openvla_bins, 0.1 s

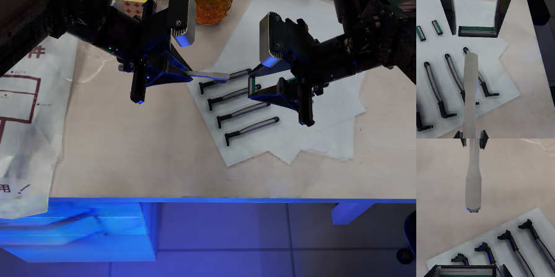R 78 -80 658, -79 23 57, 6 -89 44, 37. L -35 -98 643, 74 33 59, -5 89 -45, 10. Camera 697, 5 -44 -89

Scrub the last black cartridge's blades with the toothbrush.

128 128 128 128 128 128 0 128 128 128 128 128 128 0
